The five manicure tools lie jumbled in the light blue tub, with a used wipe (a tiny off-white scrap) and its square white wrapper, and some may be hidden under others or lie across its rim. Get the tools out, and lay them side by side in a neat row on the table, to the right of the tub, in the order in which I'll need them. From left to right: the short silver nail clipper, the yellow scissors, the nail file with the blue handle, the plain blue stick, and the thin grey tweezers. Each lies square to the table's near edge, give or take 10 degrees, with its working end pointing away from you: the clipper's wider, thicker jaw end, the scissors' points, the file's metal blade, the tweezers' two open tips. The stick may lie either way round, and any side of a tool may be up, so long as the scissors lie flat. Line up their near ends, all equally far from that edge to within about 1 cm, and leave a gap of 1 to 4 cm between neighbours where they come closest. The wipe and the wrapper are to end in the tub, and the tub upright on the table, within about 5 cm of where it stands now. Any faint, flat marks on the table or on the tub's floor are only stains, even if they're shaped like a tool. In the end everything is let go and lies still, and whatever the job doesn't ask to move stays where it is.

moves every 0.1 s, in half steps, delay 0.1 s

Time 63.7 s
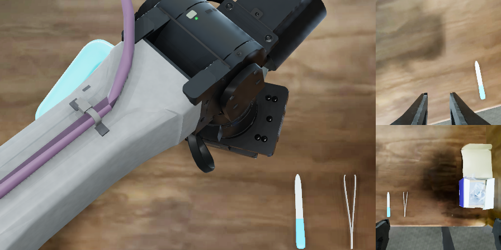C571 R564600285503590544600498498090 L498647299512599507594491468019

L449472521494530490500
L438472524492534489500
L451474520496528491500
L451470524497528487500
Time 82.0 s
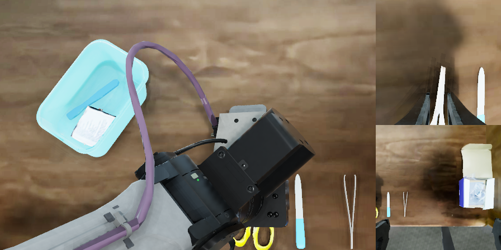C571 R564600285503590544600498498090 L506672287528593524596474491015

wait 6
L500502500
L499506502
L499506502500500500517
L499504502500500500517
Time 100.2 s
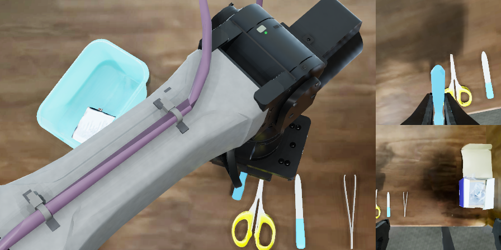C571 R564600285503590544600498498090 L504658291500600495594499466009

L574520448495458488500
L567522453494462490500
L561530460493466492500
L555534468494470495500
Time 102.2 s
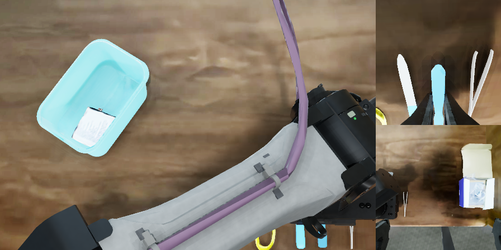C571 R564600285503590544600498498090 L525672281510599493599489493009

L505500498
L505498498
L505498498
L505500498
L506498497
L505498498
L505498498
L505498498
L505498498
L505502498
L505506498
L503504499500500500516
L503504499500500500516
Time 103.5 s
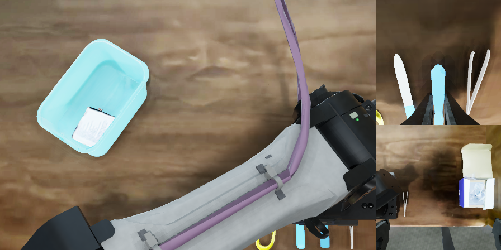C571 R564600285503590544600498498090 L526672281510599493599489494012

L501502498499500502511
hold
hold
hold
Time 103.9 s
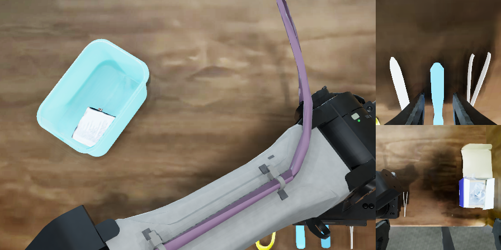C571 R564600285503590544600498498090 L526673281510599493599489494025

L498474499
L496452498
L496430498
L493420496
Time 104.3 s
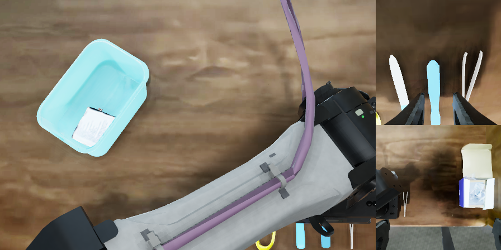C571 R564600285503590544600498498090 L527670282511599493599489494025

L485418494500500500500
L480420492
L448436482501506507500
L430432479504510509500
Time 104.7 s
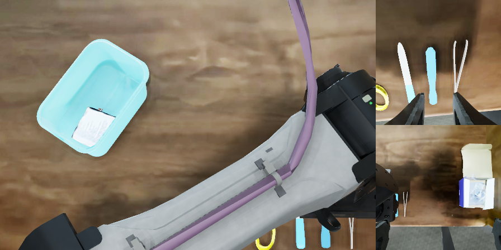C571 R564600285503590544600498498090 L526663282510599493599490494025

L408434477509516509500
L409436485512518506500
L423446492514518503500
L445456503513516500500
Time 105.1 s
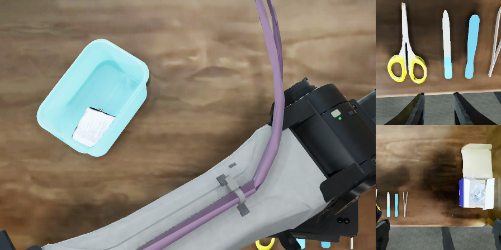C571 R564600285503590544600498498090 L514659275501600491599498488025

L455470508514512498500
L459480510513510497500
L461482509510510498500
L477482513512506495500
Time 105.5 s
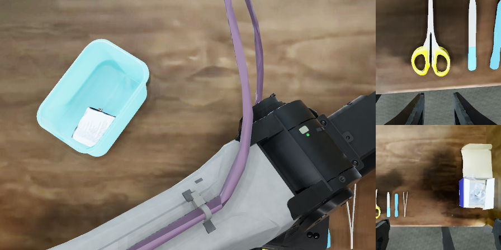C571 R564600285503590544600498498090 L506659273497600494598502482025

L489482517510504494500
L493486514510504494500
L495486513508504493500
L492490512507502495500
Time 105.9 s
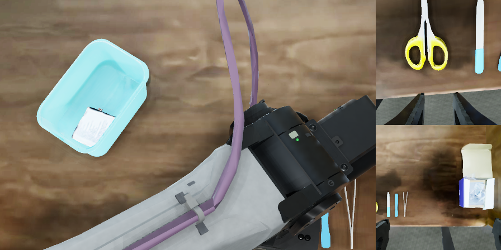C571 R564600285503590544600498498090 L505661274497600495598502481025

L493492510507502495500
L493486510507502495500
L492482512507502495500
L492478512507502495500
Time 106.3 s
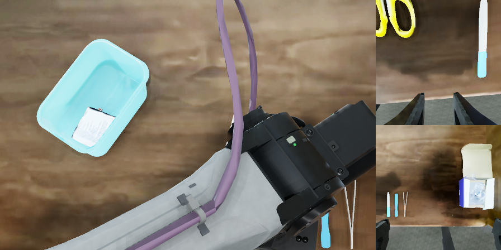C571 R564600285503590544600498498090 L505663274498600496598501480025

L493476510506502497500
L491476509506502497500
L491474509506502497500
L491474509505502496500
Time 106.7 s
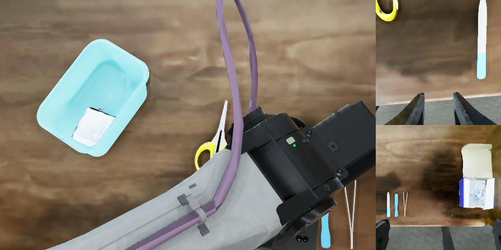C571 R564600285503590544600498498090 L505663274498600496598501480025

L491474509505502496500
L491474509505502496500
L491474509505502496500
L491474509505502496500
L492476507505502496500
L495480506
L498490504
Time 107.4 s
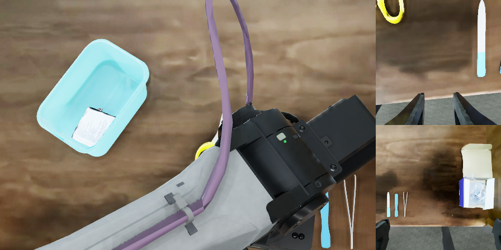C571 R564600285503590544600498498090 L505661275500600497598500480025

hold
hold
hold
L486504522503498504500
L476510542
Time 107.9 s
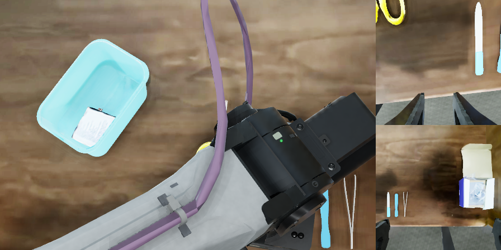C571 R564600285503590544600498498090 L505660275500600498598499479025

L468512558
L468518562
L474522559
L482524556498504499500
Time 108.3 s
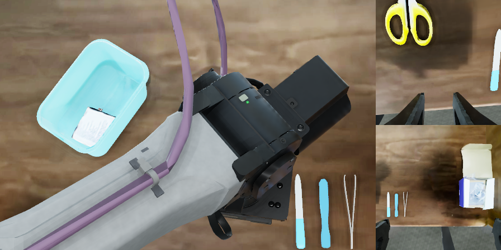C571 R564600285503590544600498498090 L499660283500600499598500482025

L485528555
L487530552
L492528541
L498530530
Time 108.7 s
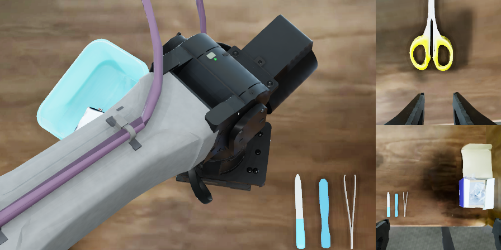C571 R564600285503590544600498498090 L494661292500600499598500482025

L501532523
L503532520
L505532516
L507532513
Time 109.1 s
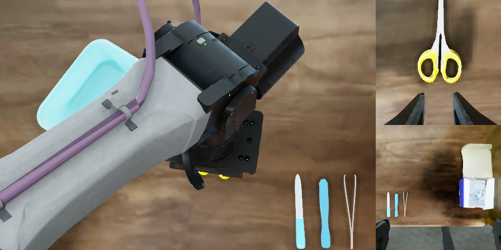C571 R564600285503590544600498498090 L492664295500600499598500481025

L509534509
L511538506
L507538504
L504536500
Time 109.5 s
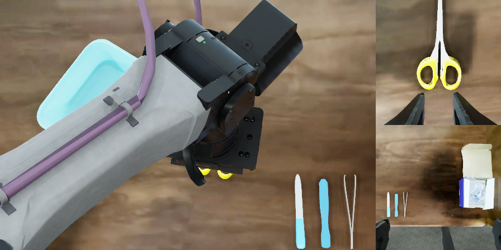C571 R564600285503590544600498498090 L493665296501600500598499480025

L504534497
L502532496494500503500
L500532496494500503500
L500532496494500503500
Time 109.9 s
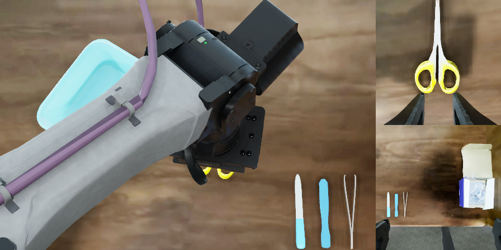C571 R564600285503590544600498498090 L494665297501600501598499480025

L500530496494500503500
L500530496494500503500
L500528496494500503500
L500528496494500503500
L500528496494500503500
L500530496494500503500
L500528496494500503500
L500524496
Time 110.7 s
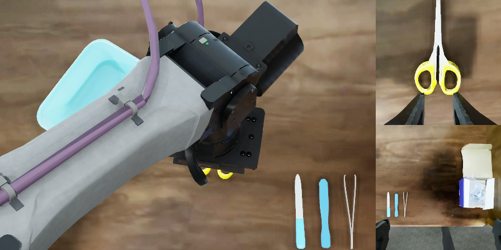C571 R564600285503590544600498498090 L493667297501600500598499480025

L502516496
L504514497
L503514499
L504514497
L504514497
L504514497
L503514499
L504514497
L504514497
L504514497
L504514497
L502522496
L502530496
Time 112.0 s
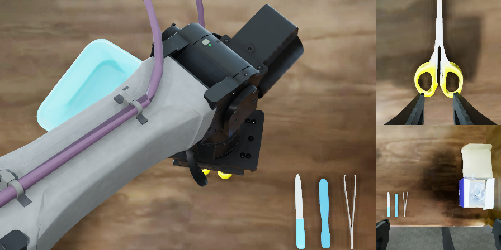C571 R564600285503590544600498498090 L493668296500600499598500480025

L501534498
L500534496
L500530496
L499526497
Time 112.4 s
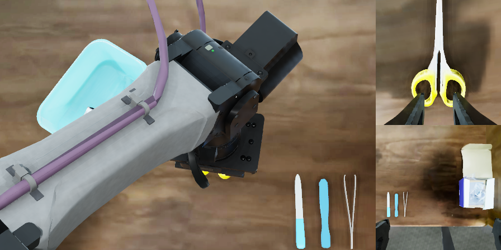C571 R564600285503590544600498498090 L493671296500600499598500480025

L499526497
L500528496
L498524495
L498516495
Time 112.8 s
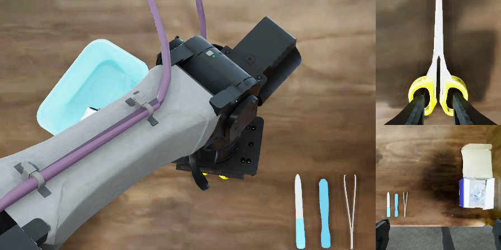C571 R564600285503590544600498498090 L493674297500600499598500480025

L498510495
L498510495
L498510495
L498510495
L498510495
L498510495
L498510495
L497510496
L497510496
L497510496
L497510496
L497510496
L497510496
L497510496
L497510496499500502495
L497510496499500502495
L496510495499500502492
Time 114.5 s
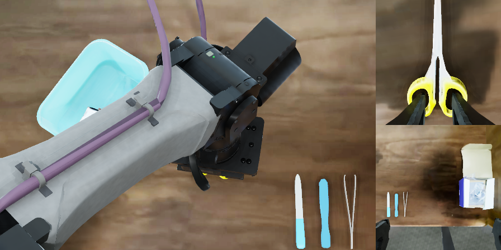C571 R564600285503590544600498498090 L494674297501600499598499480022

L496512495499500502492
L496512495499500502492
L496512495499500502492
L494512495498500504495
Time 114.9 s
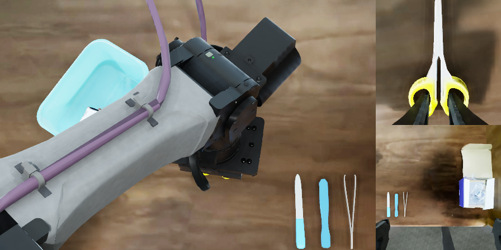C571 R564600285503590544600498498090 L494674297501600499598499480017

L494512495498500504495
L497504496498500504506
L500496500
L502488501
L502482501
L500476500
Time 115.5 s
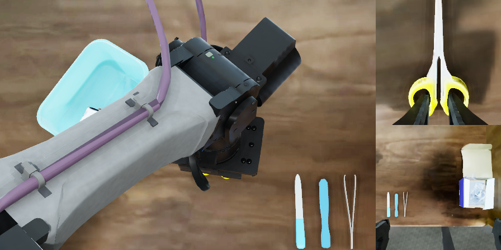C571 R564600285503590544600498498090 L494674297501600499598499480017

L500470500
L508458488
L515448479502496501500
L526448462503492499500
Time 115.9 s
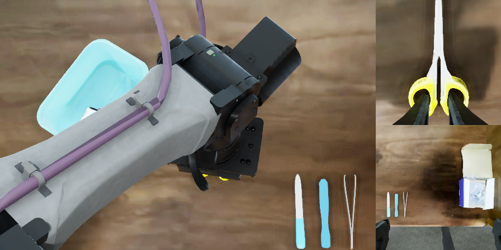C571 R564600285503590544600498498090 L493673296499600497598500480017

L538450448504488497500
L546454434505486496500
L545458426505482496500
L534458452505482494500
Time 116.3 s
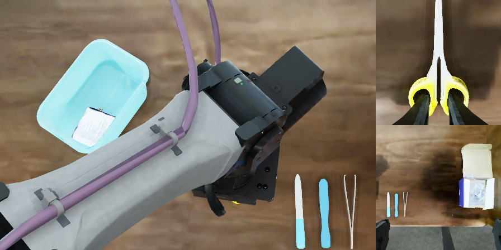C571 R564600285503590544600498498090 L497673287497600496598502482017

L534464461507482495500
L531468466508482493500
L526468471506486492500
L525476470505488494500
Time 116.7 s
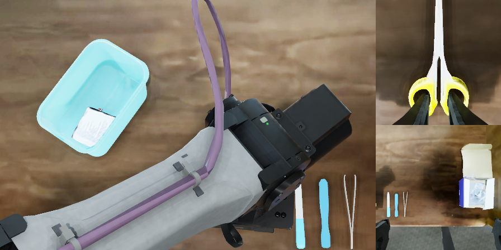C571 R564600285503590544600498498090 L501674280497600497599503488017

L524482476504490493500
L521486481504492493500
L518492482503494495500
L517498484502496496500
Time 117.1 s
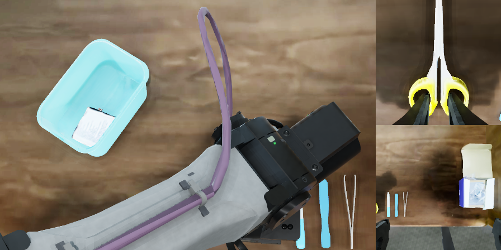C571 R564600285503590544600498498090 L502674278498600498600502492017

L517502484
L518508482
L515508483
L514502482
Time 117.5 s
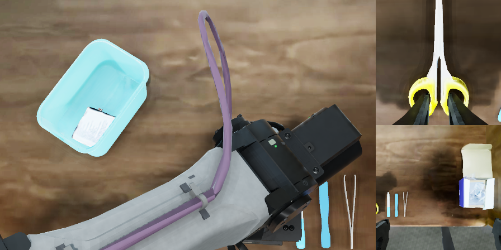C571 R564600285503590544600498498090 L503674278498600498600502493017

L514498482
L514498482
L514498482
L515498483
L515498483
L515498483
L515498483
L515498483
L515498483
L515498483
L515498485
L515498485
L515498485
L515498485
L516494481
L515492479
L514494482
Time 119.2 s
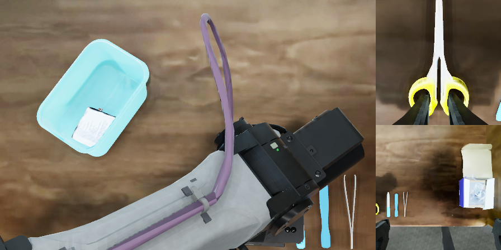C571 R564600285503590544600498498090 L504674277498600499600501493017

L507496490
L502496492
L502496492
L502496492
L502496492
L502496492
L502496492
L502496492
L502496492
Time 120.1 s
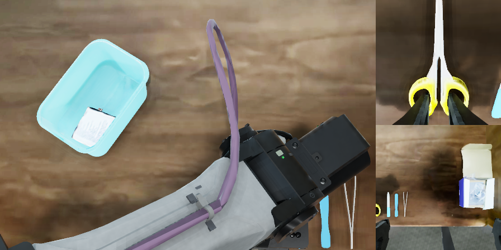C571 R564600285503590544600498498090 L504674276499600499600501493017

L501496494
L501496494
L500496496
L500496496
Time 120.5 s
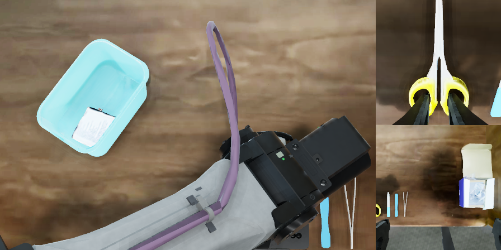C571 R564600285503590544600498498090 L505674276499600499600501494017

L500496496
L499496497
L498496499
L498496499
L498496499
L498496499
L498496499
L498496499
L498496499
L497496501
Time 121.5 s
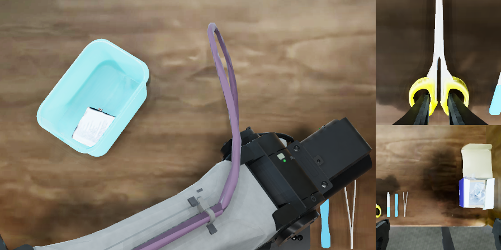C571 R564600285503590544600498498090 L505674275500600498600500493017

L498496504
L497496505
L497496505
L496500507
L496502507
L498502508502498501514
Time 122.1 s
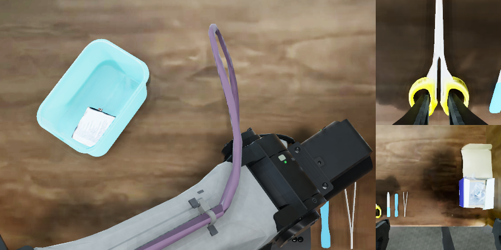C571 R564600285503590544600498498090 L505674274500600498600500493017

L498502508502498501509
L498502508
L499502511
L499502511
